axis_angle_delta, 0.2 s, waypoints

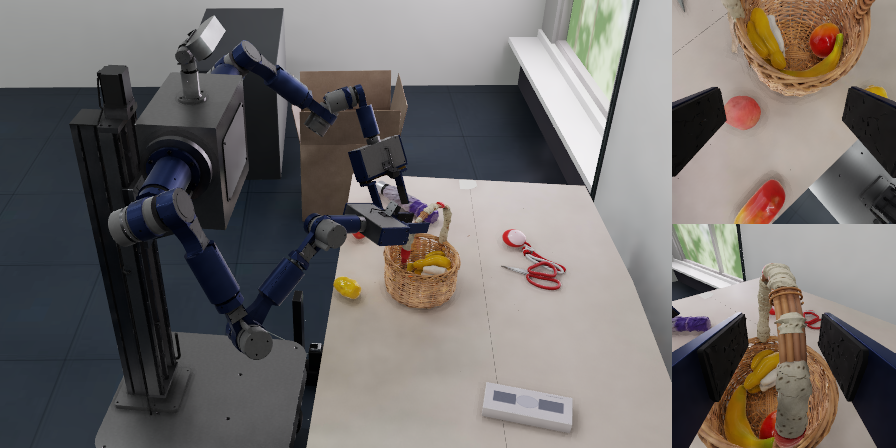R 532 7 232, 75 58 -32, 64 -77 8, 52. L 467 154 185, 33 -37 -87, -66 -75 7, 86. Camera 504 -1558 1290, -9 82 -56, 99 11 0

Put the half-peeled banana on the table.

right position: 0.9 0.9 1.2; rotation: 0.38 0.23 0.90 7.7; gripper: 5.2
left position: 1.7 -2.1 -0.9; rotation: 0.46 0.63 0.62 8.1; gripper: 7.9
